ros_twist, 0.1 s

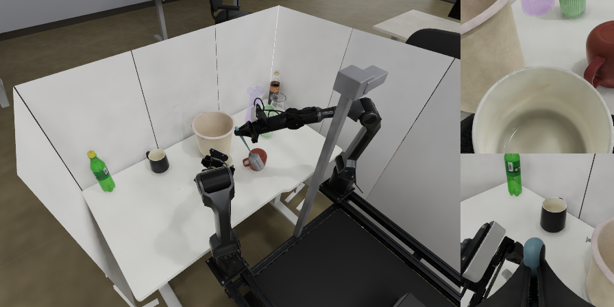R 297 41 324, 59 71 -38, 78 -63 2, 1. L 328 97 148, 53 -70 -49, -84 -50 -20, 87. Camera -351 527 1049, 57 -39 -72, -57 -82 0

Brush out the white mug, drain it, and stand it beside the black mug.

right_twist: {linear: {x: -0.020, y: -0.017, z: -0.107}, angular: {x: -0.28, y: 0.25, z: 0.01}}
right_gripper: {position: 0.000}
left_twist: {linear: {x: 0.048, y: 0.051, z: 0.074}, angular: {x: 0.15, y: -0.37, z: 0.07}}
left_gripper: {position: 0.046}
